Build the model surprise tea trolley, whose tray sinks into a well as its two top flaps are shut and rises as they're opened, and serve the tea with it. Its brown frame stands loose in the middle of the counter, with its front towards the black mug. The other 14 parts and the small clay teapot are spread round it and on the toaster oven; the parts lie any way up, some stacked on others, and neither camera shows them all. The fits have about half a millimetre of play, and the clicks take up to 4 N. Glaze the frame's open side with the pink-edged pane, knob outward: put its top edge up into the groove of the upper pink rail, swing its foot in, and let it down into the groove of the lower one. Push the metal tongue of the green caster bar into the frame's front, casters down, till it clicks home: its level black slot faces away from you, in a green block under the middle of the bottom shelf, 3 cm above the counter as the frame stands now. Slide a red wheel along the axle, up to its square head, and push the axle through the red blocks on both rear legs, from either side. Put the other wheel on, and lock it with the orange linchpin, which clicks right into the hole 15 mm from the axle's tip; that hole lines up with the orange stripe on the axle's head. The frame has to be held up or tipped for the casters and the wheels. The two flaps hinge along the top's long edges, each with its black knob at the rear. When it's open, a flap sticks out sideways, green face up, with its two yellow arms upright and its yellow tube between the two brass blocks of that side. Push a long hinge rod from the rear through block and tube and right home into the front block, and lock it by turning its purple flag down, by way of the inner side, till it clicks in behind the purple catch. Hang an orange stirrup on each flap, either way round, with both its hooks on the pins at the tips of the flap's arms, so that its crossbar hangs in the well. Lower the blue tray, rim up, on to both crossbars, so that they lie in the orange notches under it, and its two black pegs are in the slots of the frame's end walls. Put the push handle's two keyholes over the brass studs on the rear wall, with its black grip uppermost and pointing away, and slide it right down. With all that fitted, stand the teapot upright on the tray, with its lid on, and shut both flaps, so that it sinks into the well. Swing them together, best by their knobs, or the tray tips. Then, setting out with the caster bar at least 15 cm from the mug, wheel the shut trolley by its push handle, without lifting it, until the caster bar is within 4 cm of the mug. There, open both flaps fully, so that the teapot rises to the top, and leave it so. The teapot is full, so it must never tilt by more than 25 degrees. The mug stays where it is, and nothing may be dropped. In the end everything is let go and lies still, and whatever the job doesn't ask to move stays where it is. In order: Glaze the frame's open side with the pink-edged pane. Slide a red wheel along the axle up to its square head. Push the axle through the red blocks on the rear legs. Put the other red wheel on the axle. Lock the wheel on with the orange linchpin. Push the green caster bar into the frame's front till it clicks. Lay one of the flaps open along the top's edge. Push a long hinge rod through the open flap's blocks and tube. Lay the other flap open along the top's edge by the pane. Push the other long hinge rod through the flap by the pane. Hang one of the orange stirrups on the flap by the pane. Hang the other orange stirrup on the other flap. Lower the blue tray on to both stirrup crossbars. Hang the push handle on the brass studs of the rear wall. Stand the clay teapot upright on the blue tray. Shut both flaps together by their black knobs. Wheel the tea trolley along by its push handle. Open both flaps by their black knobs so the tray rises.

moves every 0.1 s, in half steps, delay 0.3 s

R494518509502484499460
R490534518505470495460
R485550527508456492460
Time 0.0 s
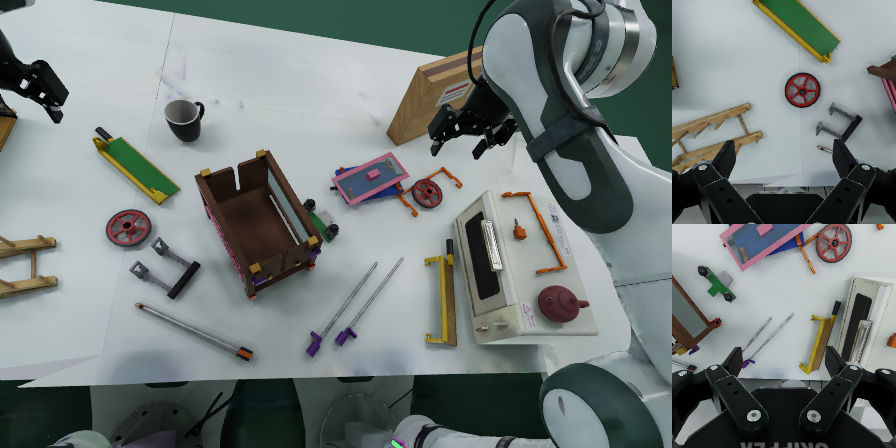C563 R582626344500599489600501505087e599586238 L399630342498600495600502500088e406582228

R484560531509450490474
R484562531507446487490
R487560530507446487500
R489558530507446487500
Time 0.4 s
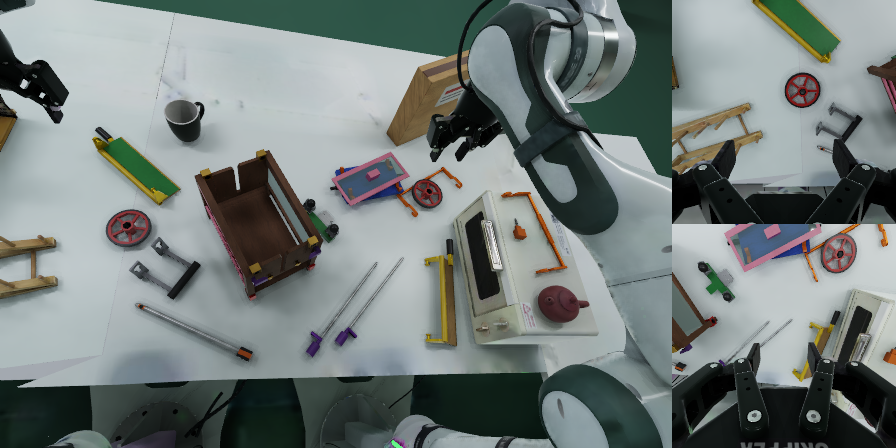C563 R580632347503600492598499521046e598586238 L399630342498600495600502500088e406582228

R488556532507444487500
R489556530506444485500
R488556532506444485500
R486558532504446484500
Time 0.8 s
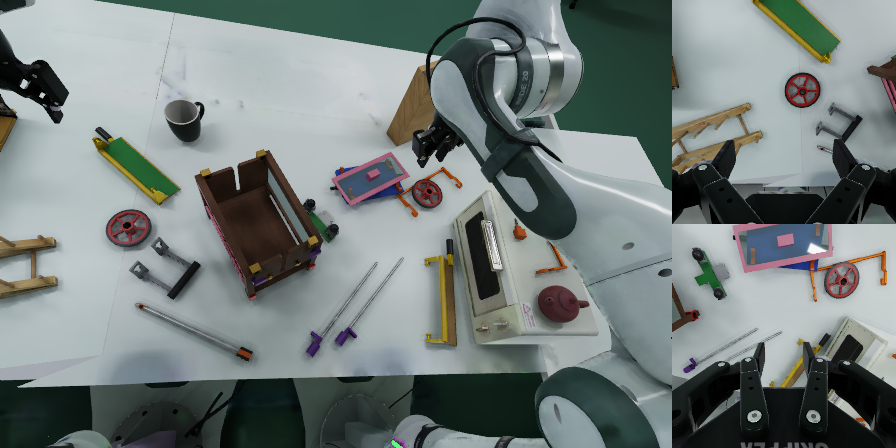C563 R577641352510599496589493545044e597587239 L399630342498600495600502500088e406582228

R486556532504446484500
R486556534502446484500
R486556534502444482500
R486556534500444482500
